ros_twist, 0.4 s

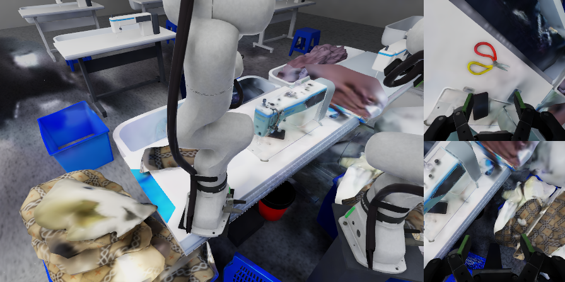R 348 -335 377, 45 0 -89, 0 -100 0, 86. L 478 286 189, 39 -10 -92, 92 -2 39, 72. Camera -525 168 739, 75 15 -64, 20 -98 0

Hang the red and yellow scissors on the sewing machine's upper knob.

right_twist: {linear: {x: 0.000, y: 0.000, z: 0.000}, angular: {x: 0.00, y: 0.00, z: 0.00}}
right_gripper: {position: 0.086}
left_twist: {linear: {x: 0.060, y: -0.019, z: -0.088}, angular: {x: -0.29, y: 0.13, z: 0.61}}
left_gripper: {position: 0.064}
